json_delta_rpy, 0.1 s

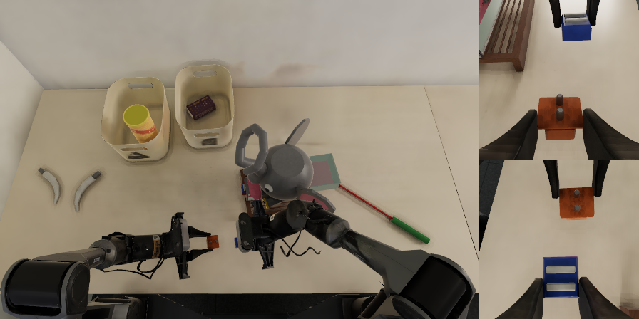R 166 3 108, -9 55 -83, 99 15 -1, 25. L 166 107 85, 17 -81 -56, -98 -17 -6, 33. Camera 21 8 915, 42 1 -91, 0 -100 -1

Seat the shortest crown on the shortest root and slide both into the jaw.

{"right": {"grip": 0.19}, "left": {"position": {"x": -0.2, "y": -3.1, "z": -0.3}, "rotation": {"roll": -0.2, "pitch": 0.1, "yaw": 0.0}, "grip": 0.27}}
